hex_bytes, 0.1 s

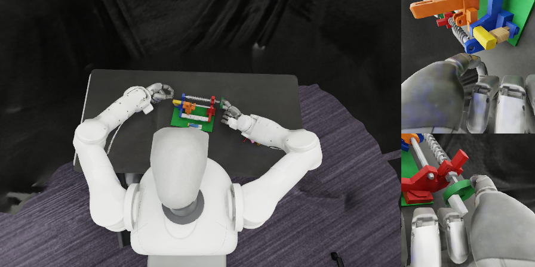R 128 1164 520, -77 -2 64, -1 -100 -4, 55, tips -45 -68 200, -43 -134 199, -17 -77 100, 3 -78 93, 23 -84 83. L -125 1155 570, 85 52 -11, -21 52 83, 0, tips -37 90 189, -37 96 189, -20 75 101, 1 77 96, 18 80 85. Camera 1240, 1 95 30, 100 -1 0

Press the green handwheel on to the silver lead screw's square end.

800800800800800800E1F8008008008008008008008008008008008008008008007F97FD83481282D802FFF800800800800800800800800800800800800800800800
